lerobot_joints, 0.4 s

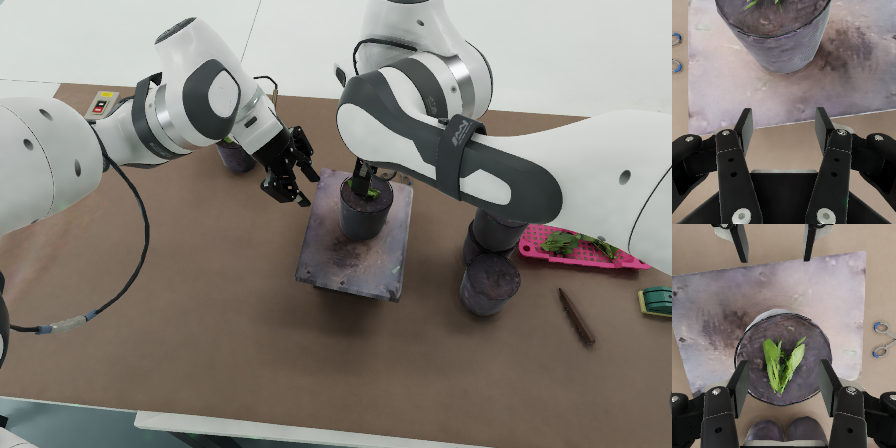R joints 26 13 13 -93 0 110 -39, 499 8 228, 2 9 -100, 98 -20 0, 56. L joints -23 3 -2 -117 -35 121 99, 511 108 170, -9 -49 -87, -98 19 -1, 55. Camera -10 5 864, 54 6 -84, 9 -100 -1
{"right_j1.pos": 25.7, "right_j2.pos": 12.7, "right_j3.pos": 13.4, "right_j4.pos": -93.1, "right_j5.pos": 0.2, "right_j6.pos": 110.4, "right_j7.pos": -39.2, "right_grip.pos": 63, "left_j1.pos": -22.7, "left_j2.pos": 3.2, "left_j3.pos": -2.1, "left_j4.pos": -116.6, "left_j5.pos": -35.4, "left_j6.pos": 121.0, "left_j7.pos": 98.7, "left_grip.pos": 63}

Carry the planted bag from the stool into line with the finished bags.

{"right_j1.pos": 19.2, "right_j2.pos": -4.1, "right_j3.pos": 10.7, "right_j4.pos": -119.8, "right_j5.pos": 27.0, "right_j6.pos": 131.7, "right_j7.pos": -63.5, "right_grip.pos": 64, "left_j1.pos": -24.4, "left_j2.pos": 4.7, "left_j3.pos": -2.6, "left_j4.pos": -116.4, "left_j5.pos": -35.9, "left_j6.pos": 123.2, "left_j7.pos": 97.6, "left_grip.pos": 64}
